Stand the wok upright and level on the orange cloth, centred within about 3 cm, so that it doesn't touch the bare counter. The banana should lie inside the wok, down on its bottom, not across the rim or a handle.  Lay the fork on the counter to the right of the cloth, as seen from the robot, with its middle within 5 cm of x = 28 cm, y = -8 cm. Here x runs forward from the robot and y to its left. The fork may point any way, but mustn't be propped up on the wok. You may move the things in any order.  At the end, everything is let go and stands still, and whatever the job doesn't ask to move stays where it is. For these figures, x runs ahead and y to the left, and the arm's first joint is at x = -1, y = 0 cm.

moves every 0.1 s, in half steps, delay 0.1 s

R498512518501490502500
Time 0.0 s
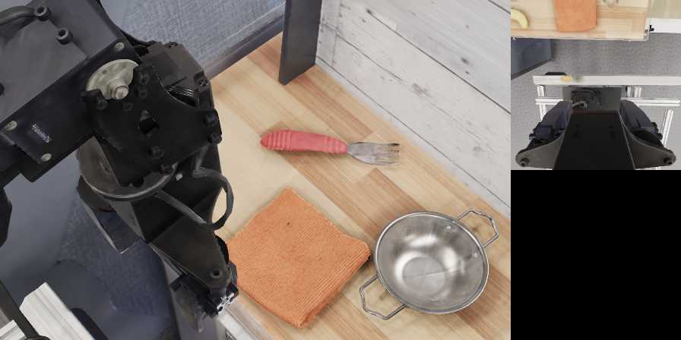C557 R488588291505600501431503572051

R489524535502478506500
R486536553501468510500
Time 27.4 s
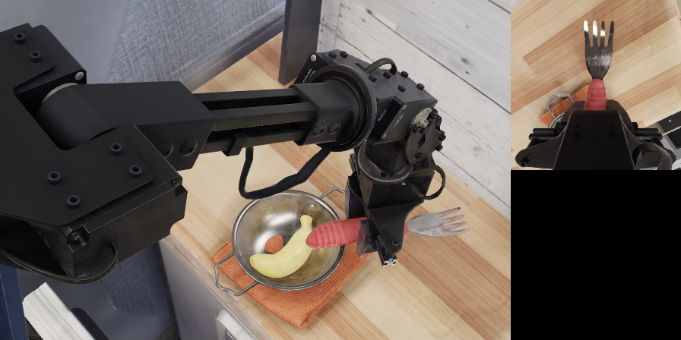C557 R522637322499600498481502598022

R520502447503486497490
R526504432503488497490
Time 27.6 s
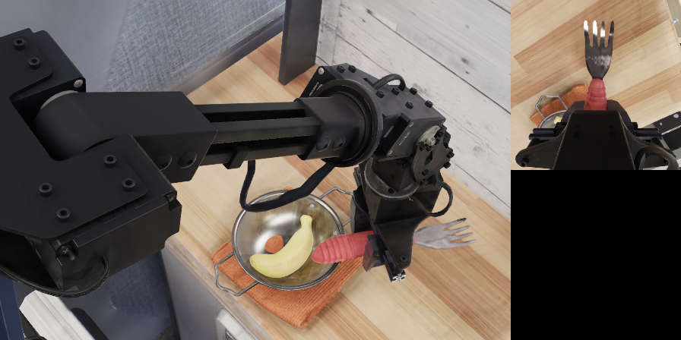C557 R523637318499600498477502597022

R520520453503492497490
R511532477503496497490
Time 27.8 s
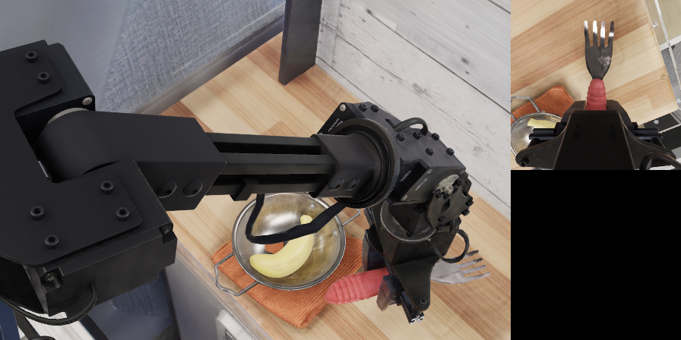C557 R526640310500600499473501596022

R505536490502494499490
R502526493
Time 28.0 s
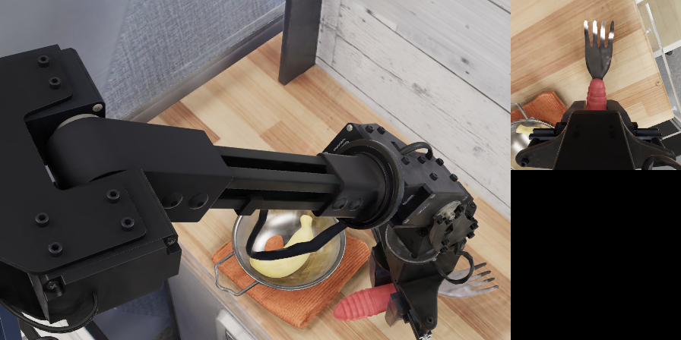C557 R527643310501600500471501596022

R503520497
R504518501
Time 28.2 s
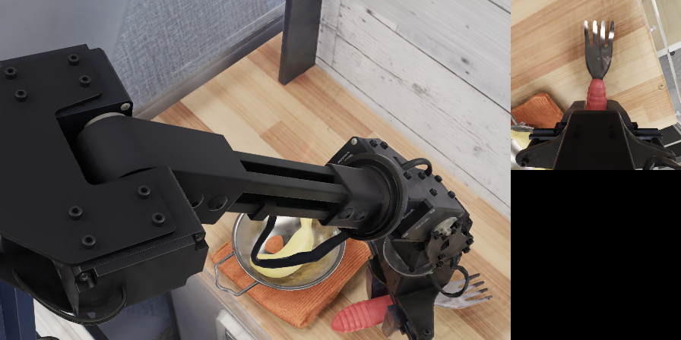C557 R527645309501600500471501596022

R503516501
R500514500
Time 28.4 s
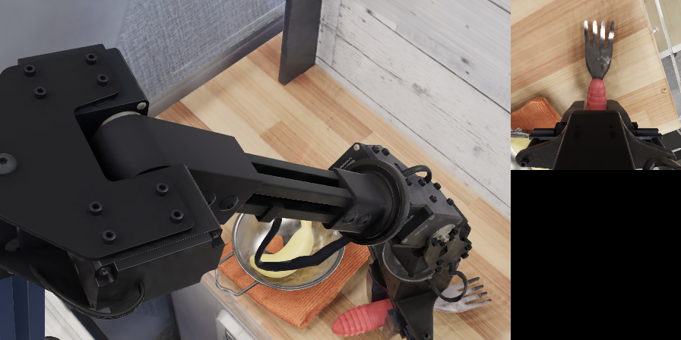C557 R527647309501600500471501596022

R503508501
R503508501
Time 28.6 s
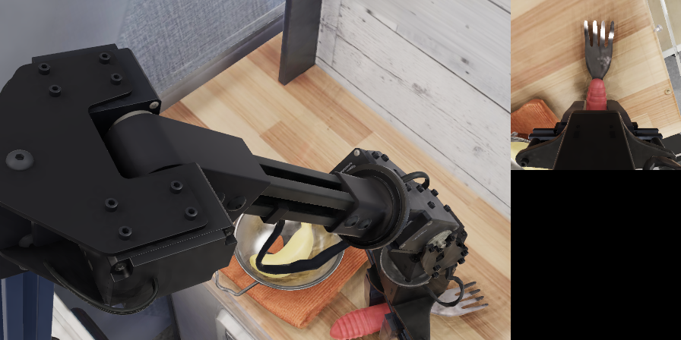C557 R527649309501600500471501596022

R503510501
R503510501
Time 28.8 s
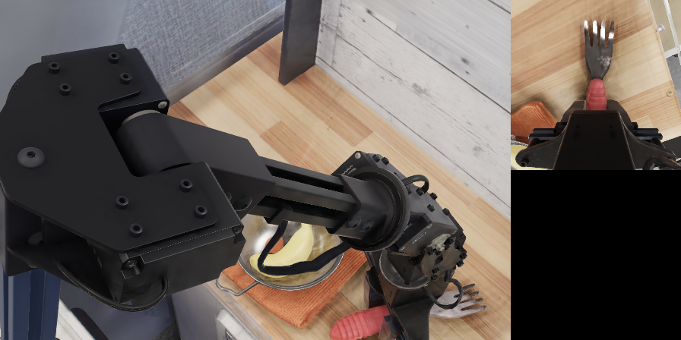C557 R527650309501600500471501596022

R503506501
R504500501
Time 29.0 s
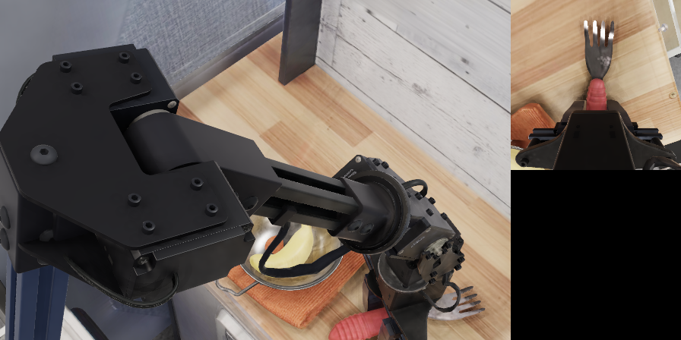C557 R527651309501600500471501596022

R504500501
R504500501
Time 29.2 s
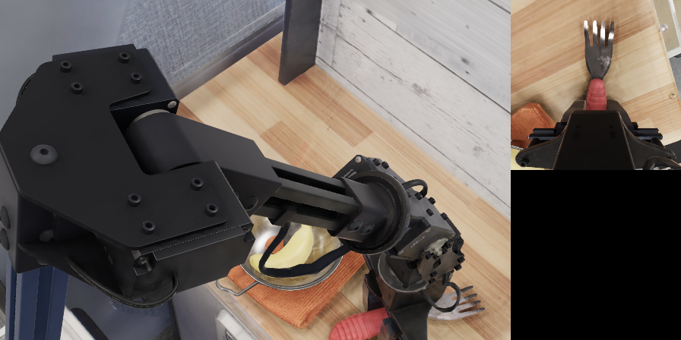C557 R527651309501600500471501596022

R504500501
R504500501
hold
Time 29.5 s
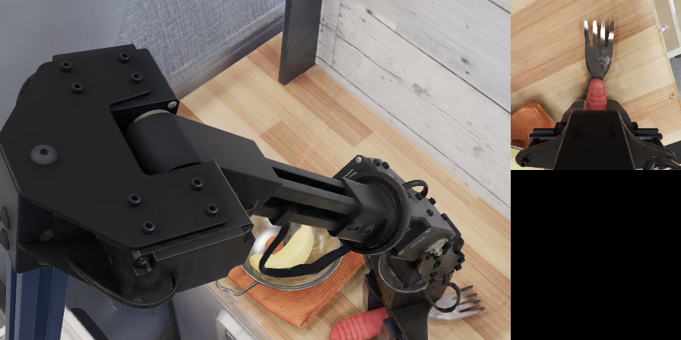C557 R527651309501600500470500596022

hold
R503500501499500498516
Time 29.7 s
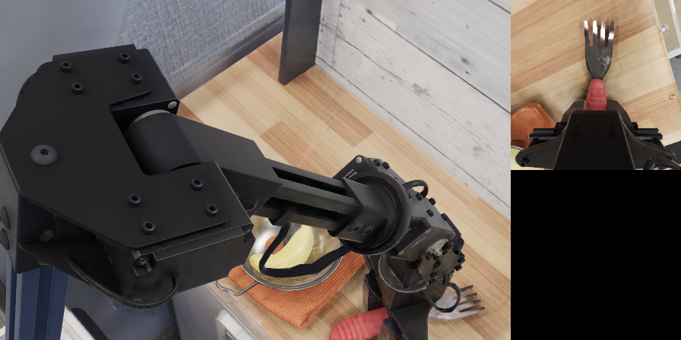C557 R527651309501600500470500595022

R503500501499500498516
R501500502500500500513
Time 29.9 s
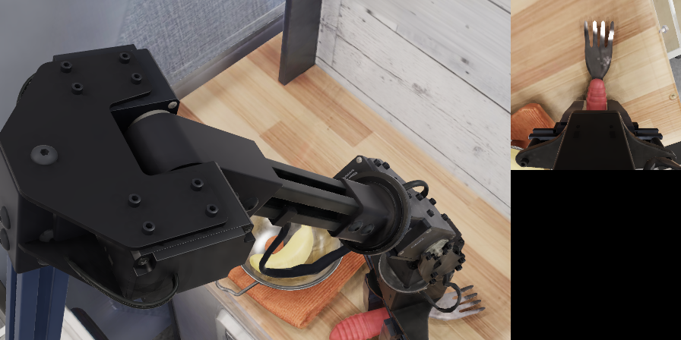C557 R527651309502600500470500596028

hold
hold
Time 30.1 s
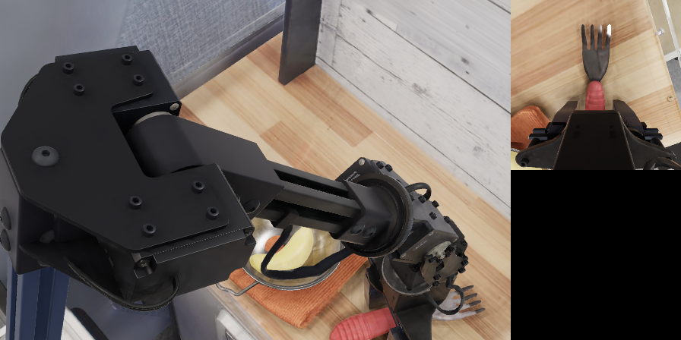C557 R528651309502600501471500596035

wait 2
R498484501
R500468500
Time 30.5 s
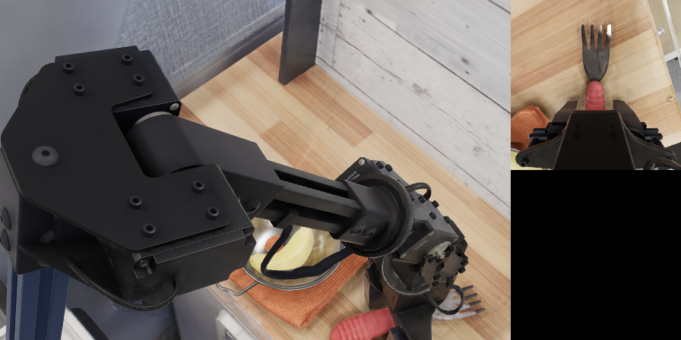C557 R527651309502600500471500596035

R500444500
R503428501
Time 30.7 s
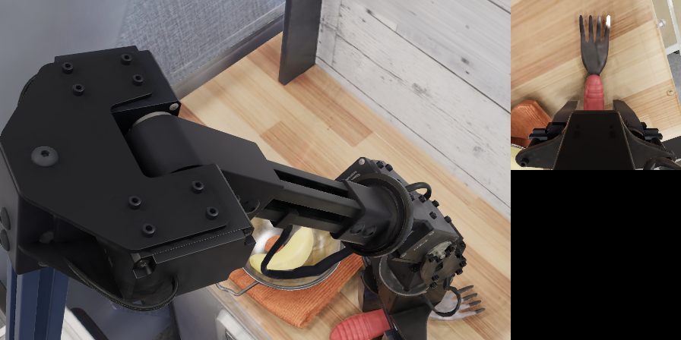C557 R526650308498600498471501596035

R508408506504500492500
R508400504504500492500
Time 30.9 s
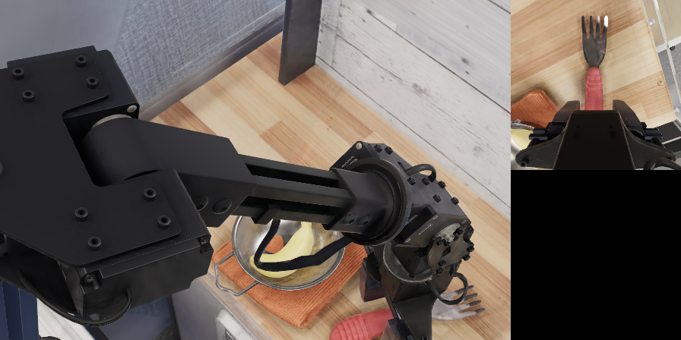C557 R526643308497600498471501596035

R508432504504500492500
R507468502503500495500
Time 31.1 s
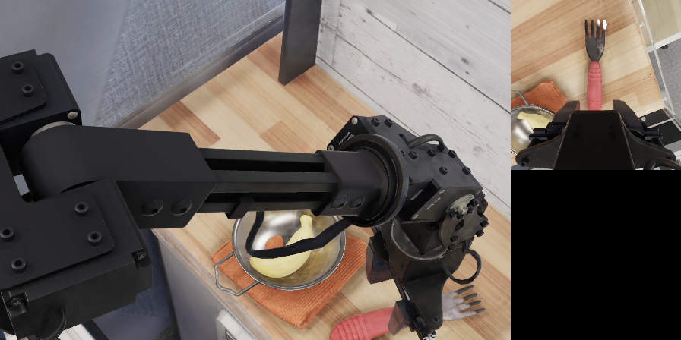C557 R526635308499600499471500596035

R503488501
R503490501
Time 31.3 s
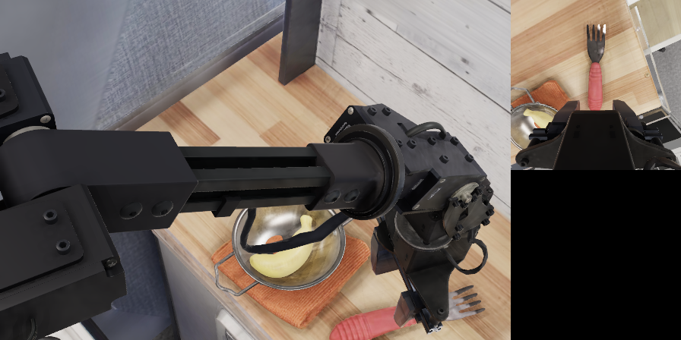C557 R527633309500600500471500596035

R502492499
R503490501
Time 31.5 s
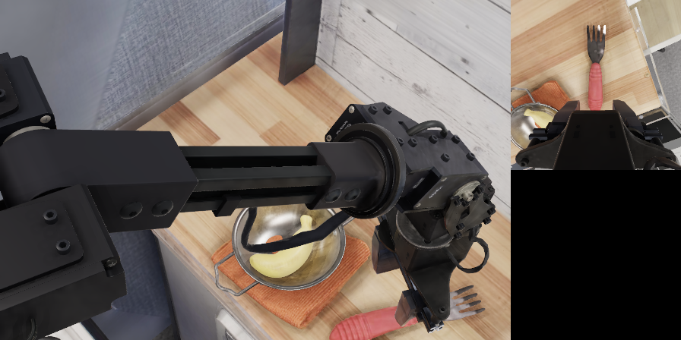C557 R527633309500600500471500596035

R503494501
hold
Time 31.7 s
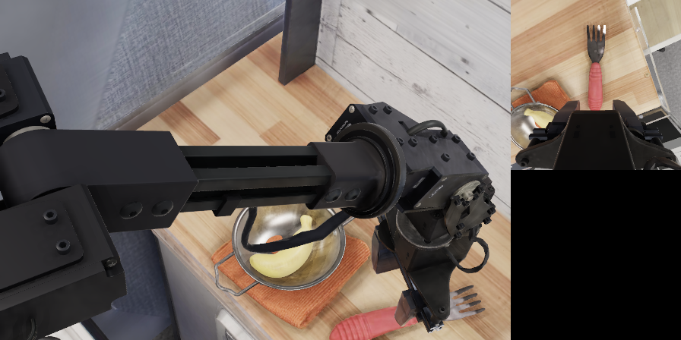C557 R527633309500600500471500596035

hold
hold
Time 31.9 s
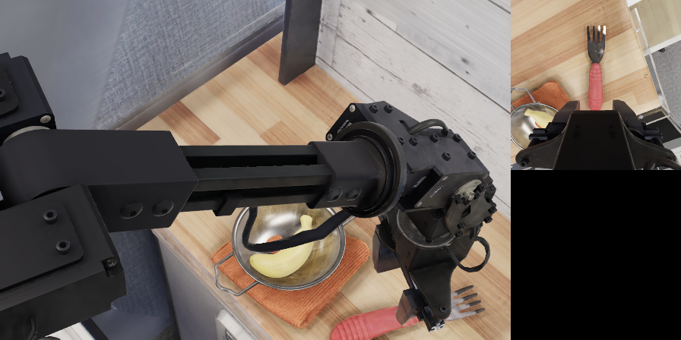C557 R527633309500600500471500596035

hold
hold
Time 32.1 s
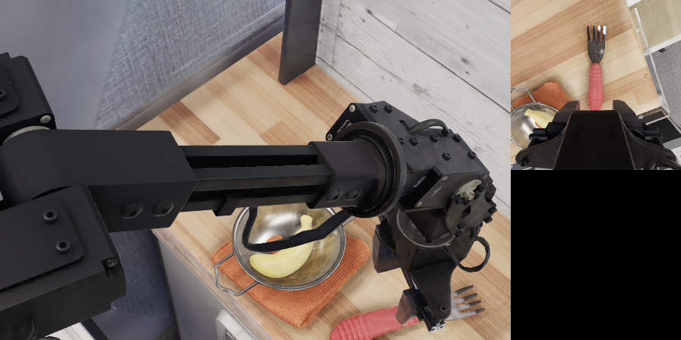C557 R527633309500600500471500596035

hold
hold
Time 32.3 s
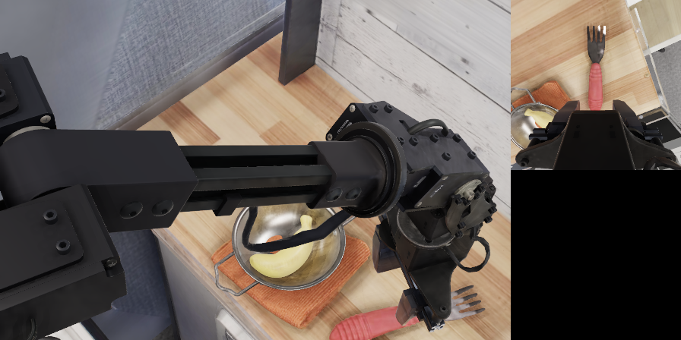C557 R527633309500600500471500596035

hold
hold
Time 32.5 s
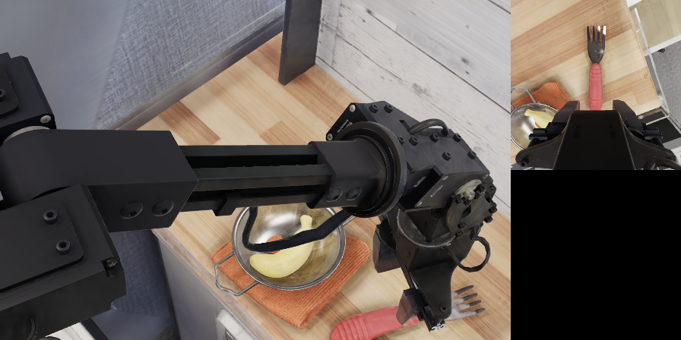C557 R527633309500600500471500596035

hold
hold
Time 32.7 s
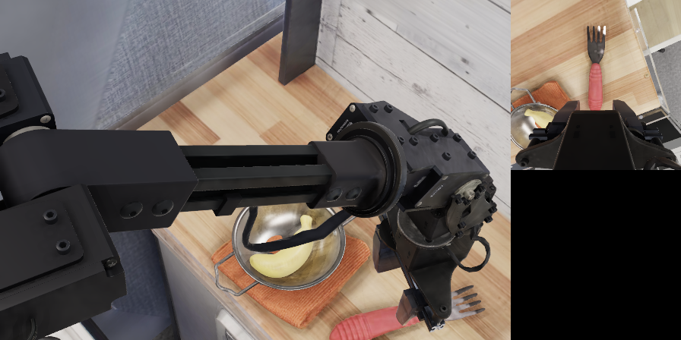C557 R527633309500600500471500596035

hold
hold
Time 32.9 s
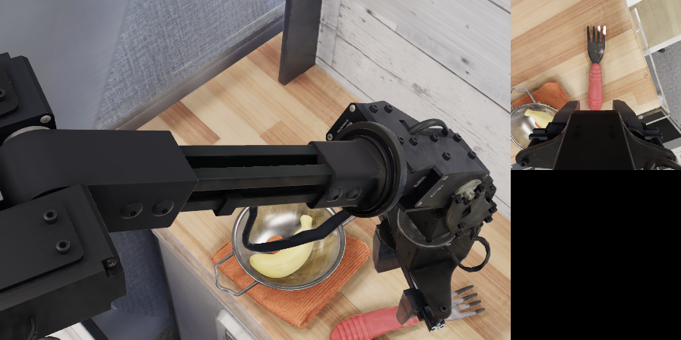C557 R527633309500600500471500596035

done
